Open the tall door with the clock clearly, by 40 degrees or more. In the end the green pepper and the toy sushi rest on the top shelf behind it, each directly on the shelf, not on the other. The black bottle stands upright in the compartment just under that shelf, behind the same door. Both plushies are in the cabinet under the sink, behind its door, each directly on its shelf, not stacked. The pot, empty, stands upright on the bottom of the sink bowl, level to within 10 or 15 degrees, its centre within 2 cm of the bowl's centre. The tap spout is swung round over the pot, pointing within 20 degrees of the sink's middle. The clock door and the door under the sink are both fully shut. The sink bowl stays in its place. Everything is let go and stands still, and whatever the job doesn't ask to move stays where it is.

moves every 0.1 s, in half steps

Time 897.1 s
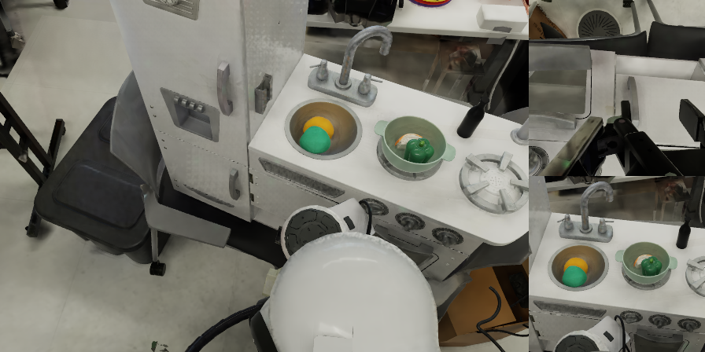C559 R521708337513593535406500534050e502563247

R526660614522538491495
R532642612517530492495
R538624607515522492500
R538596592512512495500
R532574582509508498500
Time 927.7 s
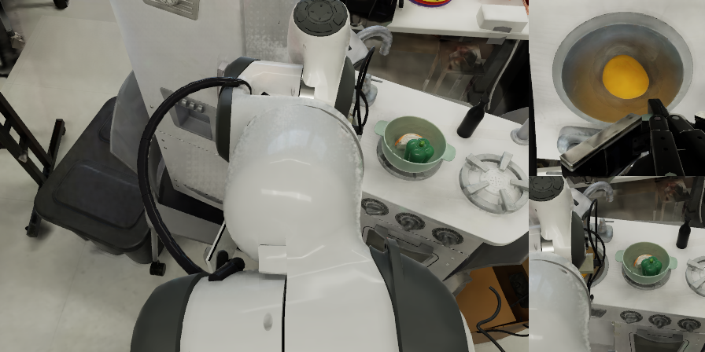C559 R519680398506595532403499522000e500580266

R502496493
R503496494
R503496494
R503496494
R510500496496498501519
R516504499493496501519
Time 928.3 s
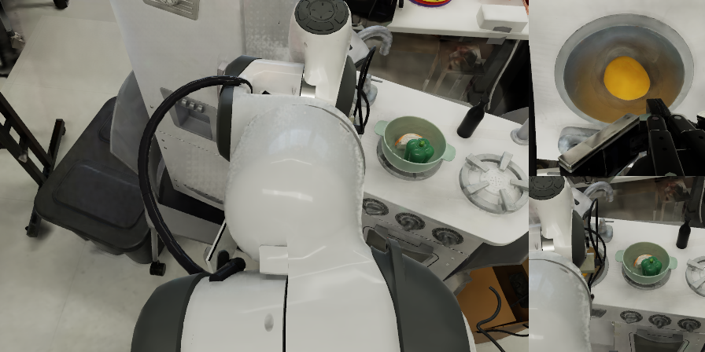C559 R520679397506595530402499522008e501580266

R521508502490496501536
R522510510490494501526
R520516517490494504537
R520522522490492504527
R520526525489492502538
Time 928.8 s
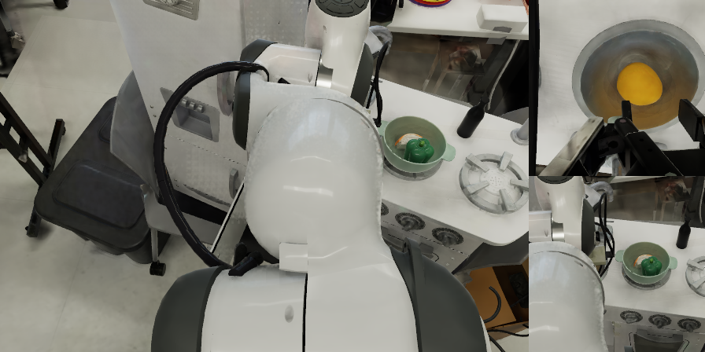C559 R525679395504597523402500518054e504581267

R520528528490492501528
R513524529494496500519
R506522527497498500510
R499518523
R496516520
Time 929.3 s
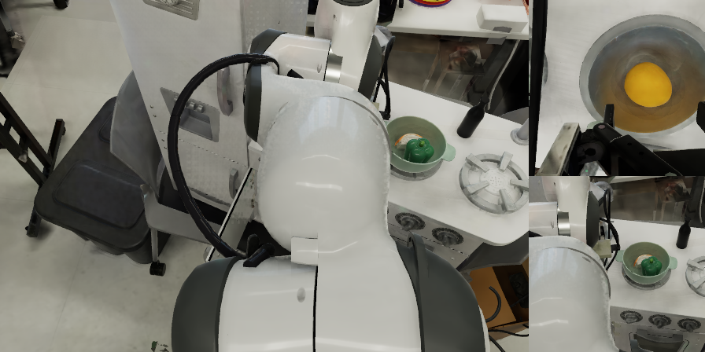C559 R527681397503598519401500516078e506585270

R496514517
R498514515
R499514514
R501510510
R501506507
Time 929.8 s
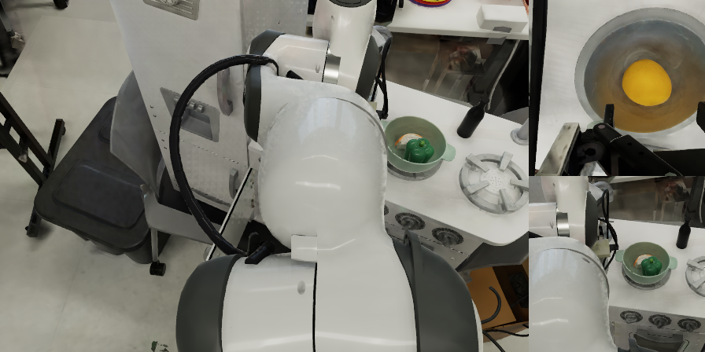C559 R527683399503598519401500515078e506588271

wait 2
R499496499
R499496496
R499498496
R499498496
R499498496
R499498496
R499498496
R499498496
R499498496
R499498496
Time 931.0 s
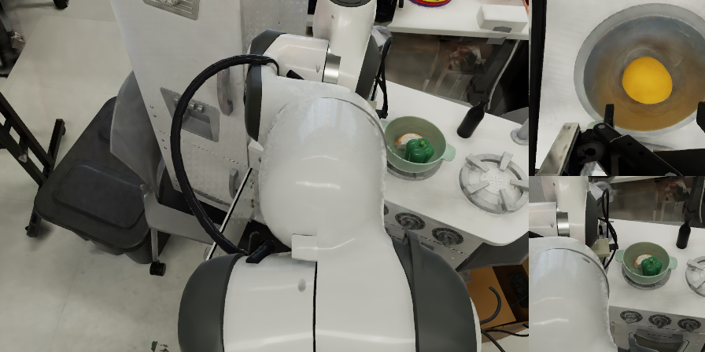C559 R527683399503598519401500516078e506588272

R499498496
R499498496
R499498496
R499498496
R499500496
R499500496
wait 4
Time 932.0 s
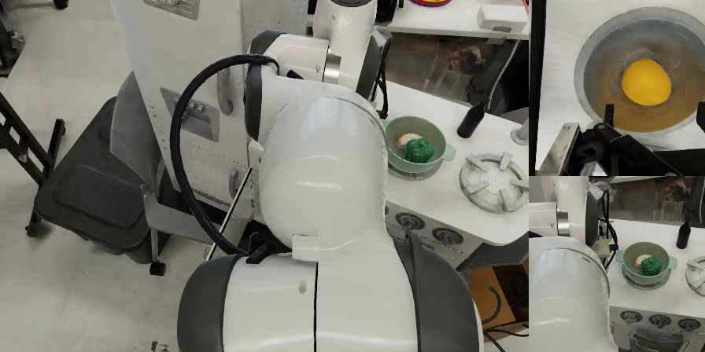C559 R527682399503598519401500516078e506588272

hold
R497516500504502499500
R494532500507504499500
R498554513507504499500
R502570528507502499500
R505578538507502499500
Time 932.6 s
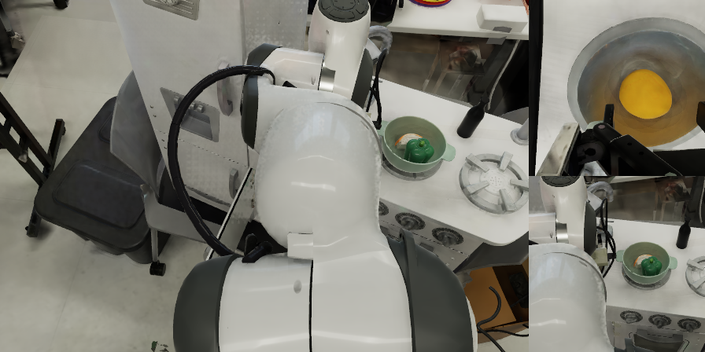C559 R525689397503598519401500517078e505589272

R509584549507500499500
R508578550507500499500
R509568551508500500500
R509554540508502500500
R509544530507502502500
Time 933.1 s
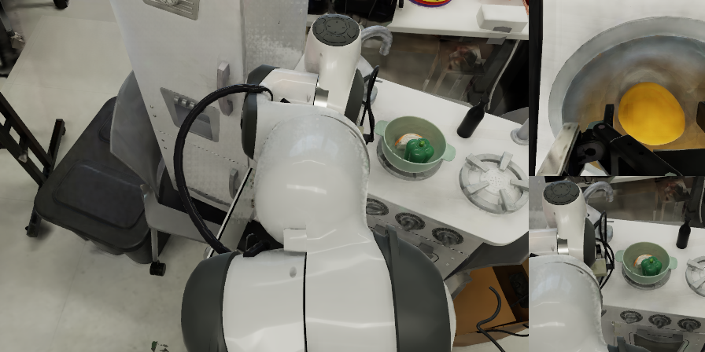C559 R526700399504598519401501517078e505596276

R507530526507500502500
R507520526507500502500
R507512526507500502500
R507510526507500502500
R507510526507500502460
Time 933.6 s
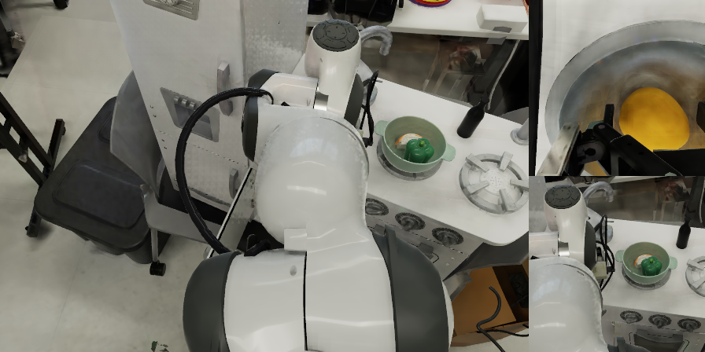C559 R526702399504598519402500517076e505597276

R507510526507500502460
R507512523506500500460
R505510517504498499460
R502508511503498500460
R500506508501498499460
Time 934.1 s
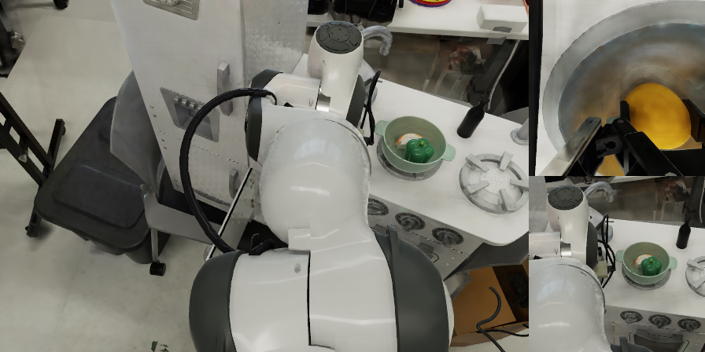C559 R527703402503598522402499518053e506598277

R498506504500498500460
R500504503500498500460
R499506501
R499506501
R499506499
R499506499
R499506499
R499506499
R499506499
R499506499
R499506499
R499506499
R499506499
R499506499
R496488493
R493470490
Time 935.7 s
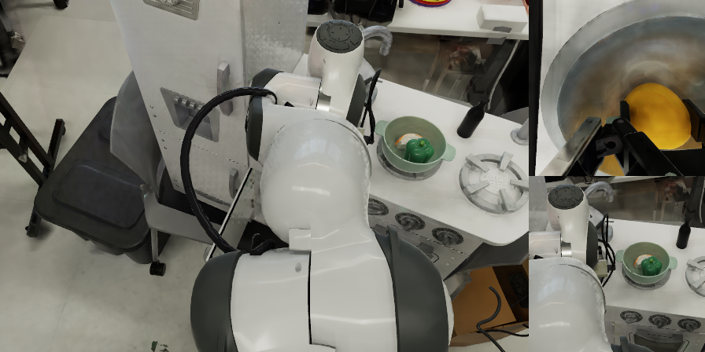C559 R527702403503597522402499518053e506598277

R491436481
R487404471
R477368442501502499490
R467348411500504497490
R456378359506514495490
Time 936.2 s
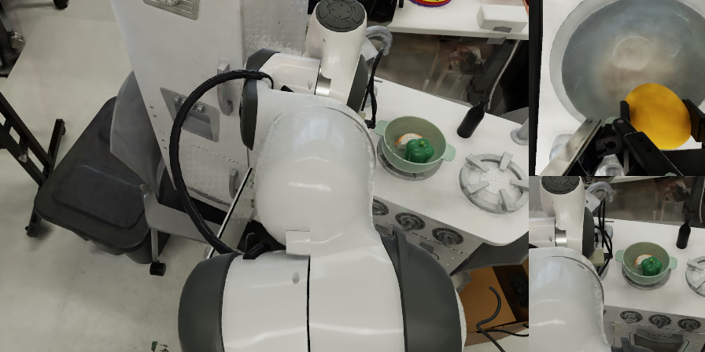C559 R524686403503596528402498518053e504590272

R461420357505518493490
R452460319513526491490
R446490292519532488490
R437502265526538487490
R436548263526538493490
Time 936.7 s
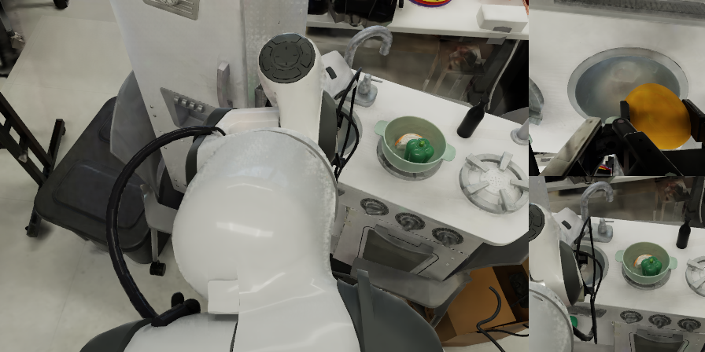C559 R515678384518589541406503534053e492571256

R442602267523536498490
R470656322515530502490
R498680388510522502490
R519690447506518497490
R533694483506516495490
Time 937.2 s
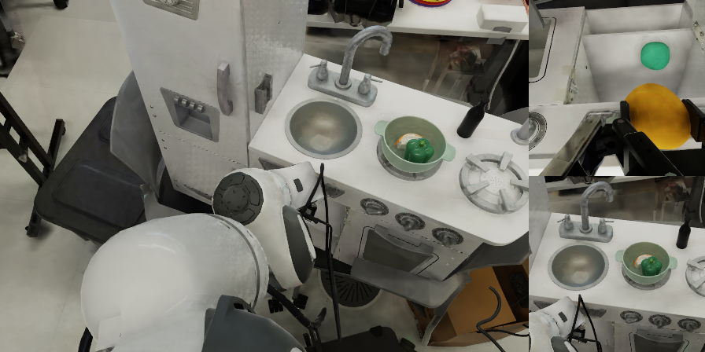C559 R509705359524585546412500547053e477576253

R534698504507516496490
R530700518509514495490
R533682554515514492490
R537662582520512487490
R546622610526510484490
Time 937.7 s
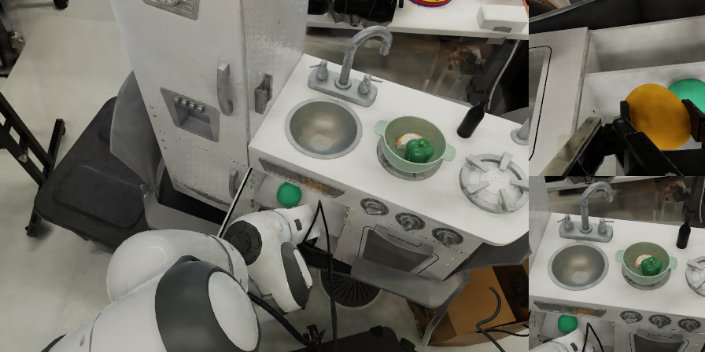C559 R515739364532581549416501554053e468607268

R552592626528508483490
R552562623528506483490
R547542614525504486490
R534530591519502488490
R528524572512502492490
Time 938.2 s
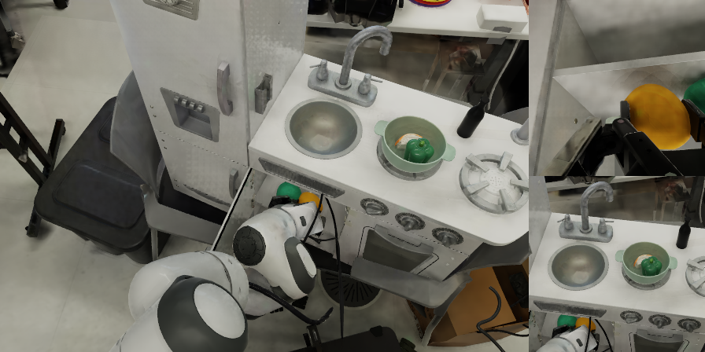C559 R523752381539571559417499556053e467635272

R525518548506502495490
R528514531502504496490
R525506518
R519502509499506499490
R514502503499506499490
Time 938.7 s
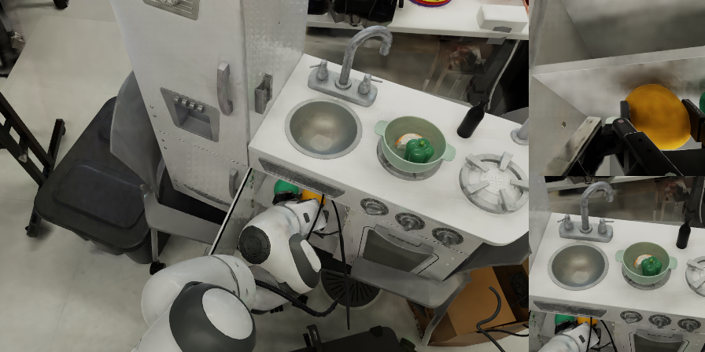C559 R526755386540568562416499555053e470643273

R513502499497506500490
R511502498496506498490
R510502496496506498490
R510502496496506498490
R510502496496506498490
R504502496496506498490
R499500496496506498490
R499500496496506498519
R499500496496506498519
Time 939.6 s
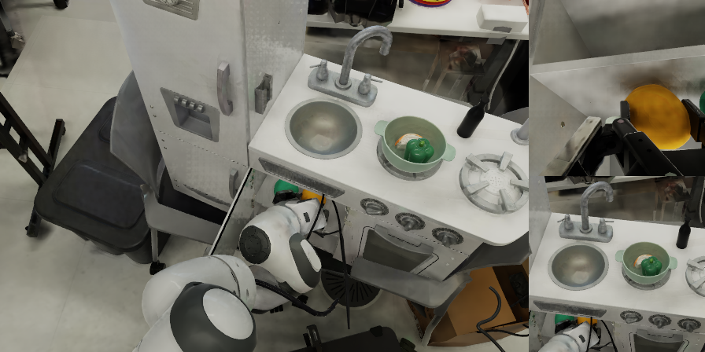C559 R526755387540568562416499555056e470644273

R499500496496506498519
R500498494496506498512
R501490499
R503486500
R506486500
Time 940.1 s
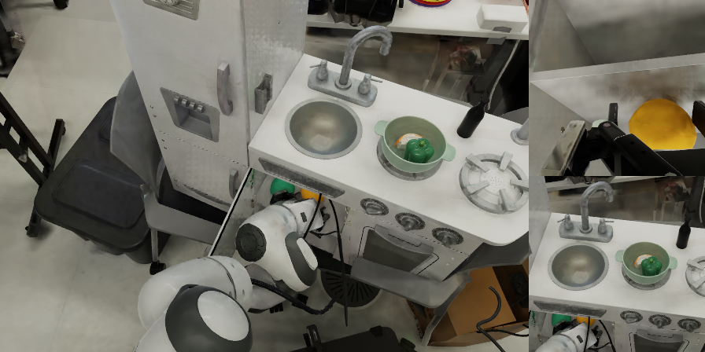C559 R525756386541568560418500557072e469644272

R504490499
R504494496
R503496494
R502496496
R502496496
